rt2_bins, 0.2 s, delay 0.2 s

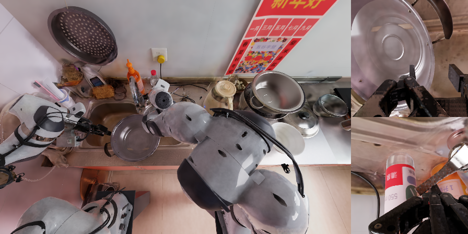R 625 132 109, 61 28 -74, -37 93 5, 0. L 354 361 132, -3 -43 -90, 8 90 -43, 51. Camera 131 4 825, 42 -2 -91, -2 -100 2

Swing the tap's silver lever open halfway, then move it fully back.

0 127 122 121 120 136 122 254 128 128 128 128 128 128 109
